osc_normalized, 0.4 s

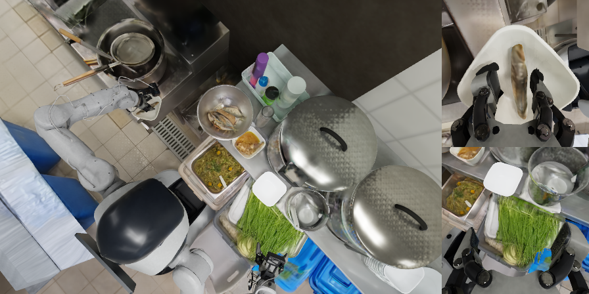R 253 -448 228, 76 33 -57, 39 -92 -1, 120. L 330 489 0, 29 -10 -95, -30 -95 0, 47. Camera 297 -85 1348, 10 9 -99, 70 -72 1

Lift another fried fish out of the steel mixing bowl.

[0.000, 0.000, 0.000, 0.000, 0.000, 0.000, -1.00, -0.021, 0.003, 0.085, 0.001, 0.005, 0.000, 0.21]
